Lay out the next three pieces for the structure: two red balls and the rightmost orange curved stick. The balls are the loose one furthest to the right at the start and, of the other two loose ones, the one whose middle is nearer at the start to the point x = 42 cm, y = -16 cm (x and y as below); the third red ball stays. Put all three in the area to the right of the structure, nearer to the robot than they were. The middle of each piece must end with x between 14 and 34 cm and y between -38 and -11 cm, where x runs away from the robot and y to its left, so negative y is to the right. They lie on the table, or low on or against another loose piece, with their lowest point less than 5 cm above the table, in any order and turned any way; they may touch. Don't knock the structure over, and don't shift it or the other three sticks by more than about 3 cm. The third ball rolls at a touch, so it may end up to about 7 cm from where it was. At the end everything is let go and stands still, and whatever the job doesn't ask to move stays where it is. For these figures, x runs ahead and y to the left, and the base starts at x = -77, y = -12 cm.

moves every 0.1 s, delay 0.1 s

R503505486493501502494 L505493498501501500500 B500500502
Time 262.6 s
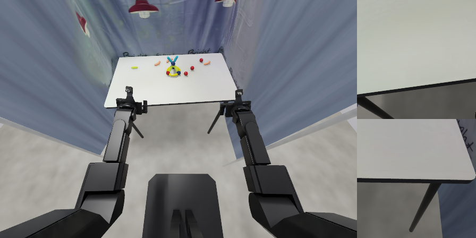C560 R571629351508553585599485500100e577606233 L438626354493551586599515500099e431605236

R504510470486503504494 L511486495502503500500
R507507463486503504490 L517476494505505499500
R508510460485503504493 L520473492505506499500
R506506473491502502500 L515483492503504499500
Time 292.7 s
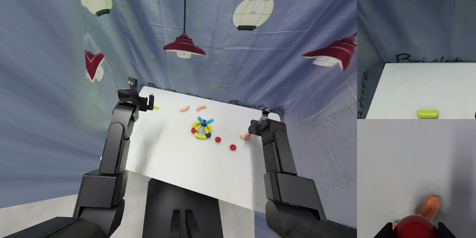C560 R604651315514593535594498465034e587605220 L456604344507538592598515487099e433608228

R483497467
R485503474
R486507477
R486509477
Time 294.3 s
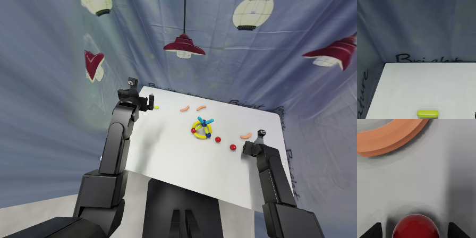C560 R599665293515593534593498465051e581605200 L456604344507538592598515487099e433608228

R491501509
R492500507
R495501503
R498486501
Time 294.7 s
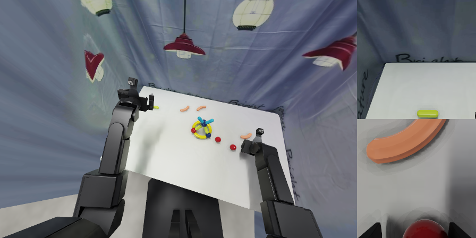C560 R597665295514592535594499465051e580605202 L456604344507538592598515487099e433608228

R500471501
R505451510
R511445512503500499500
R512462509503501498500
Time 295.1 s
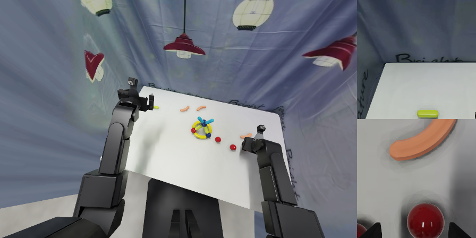C560 R594656295511594532594501466051e580605202 L456604344507538592598515487099e433608228

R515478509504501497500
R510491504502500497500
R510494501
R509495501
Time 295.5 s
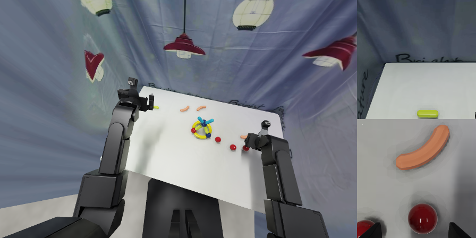C560 R595650297511593534594501466051e581605202 L456604344507538592598515487099e433608228

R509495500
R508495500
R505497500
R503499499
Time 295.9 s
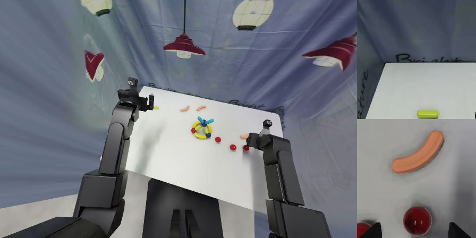C560 R596649298513593535594500466051e582605202 L456604344507538592598515487099e433608228

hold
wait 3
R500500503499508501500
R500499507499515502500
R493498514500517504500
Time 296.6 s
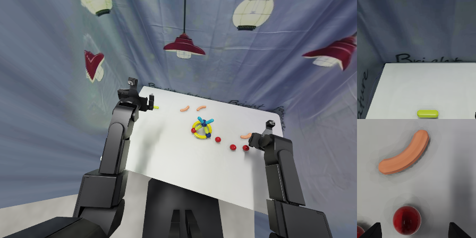C560 R600648297518593533591497459051e582605204 L456604344507538592598515487099e433608228

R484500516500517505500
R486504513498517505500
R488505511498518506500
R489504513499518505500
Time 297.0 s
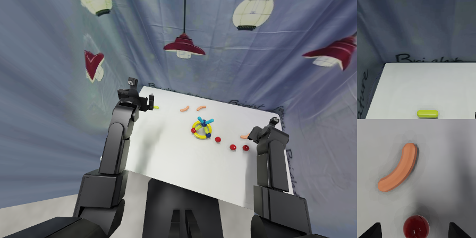C560 R600646301523594527577499437051e573609212 L456604344507538592598515487099e433608228

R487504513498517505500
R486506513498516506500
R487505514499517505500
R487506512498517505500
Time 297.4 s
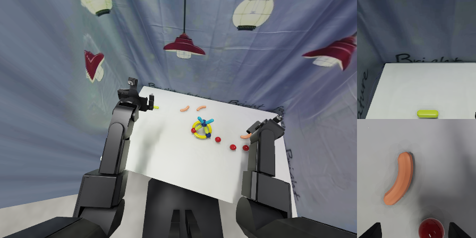C560 R601645304527594519558500419051e566610223 L456604344507538592598515487099e433608228

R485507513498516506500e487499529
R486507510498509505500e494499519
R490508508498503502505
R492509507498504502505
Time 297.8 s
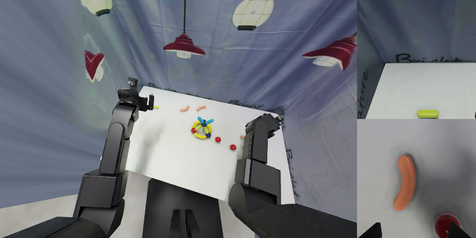C560 R600646307526596512540501408052e563610231 L456604344507538592598515487099e433608228

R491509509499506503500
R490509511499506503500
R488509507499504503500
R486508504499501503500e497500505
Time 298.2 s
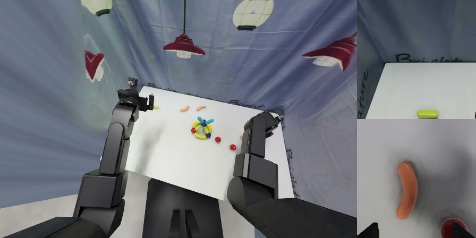C560 R601648309527596509533500406055e562610235 L456604344507538592598515487099e433608228

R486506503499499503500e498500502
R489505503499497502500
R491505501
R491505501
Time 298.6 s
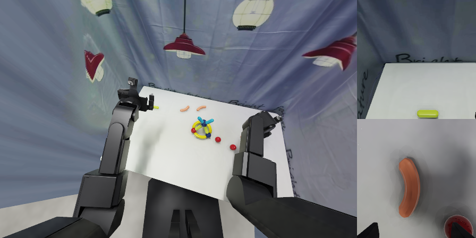C560 R600648309527596509531500405055e562610236 L456604344507538592598515487099e433608228

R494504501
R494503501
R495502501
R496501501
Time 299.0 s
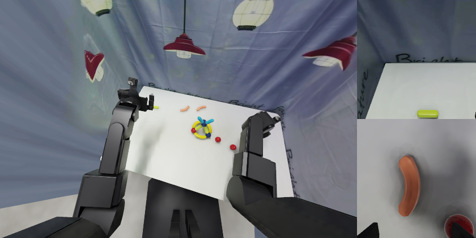C560 R599649309526596508532499405055e562610236 L456604344507538592598515487099e433608228

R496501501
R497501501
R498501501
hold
